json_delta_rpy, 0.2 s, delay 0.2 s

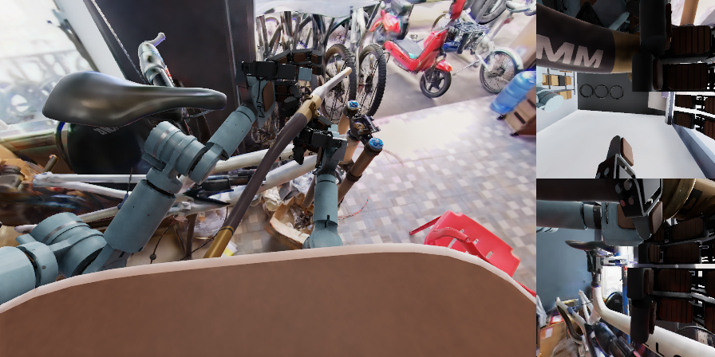R 463 -99 1289, 33 93 19, -89 23 40, 0, tips -68 -89 87, -67 -94 100, -41 -93 87, -14 -81 61, 5 -92 53. L 481 -131 1404, -46 -86 21, 80 -50 -33, 82, tips -76 66 113, -91 158 115, -68 171 112, -12 82 60, 8 91 49. Base. Head -5 55. Camera 58 -7 1669, 56 -5 -83, -9 -100 0

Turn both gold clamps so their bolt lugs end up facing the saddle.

{"left": {"grip": 0.58}}
